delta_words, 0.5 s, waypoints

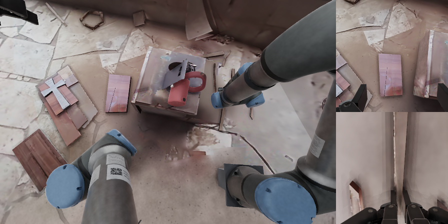R 349 846 367, 1 100 3, -99 0 16, 9. L -350 231 292, 4 87 48, 100 -3 -4, 87. Camera 841, -3 96 29, 100 3 0

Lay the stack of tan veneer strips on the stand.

R up 17 tipaway 0 close 9
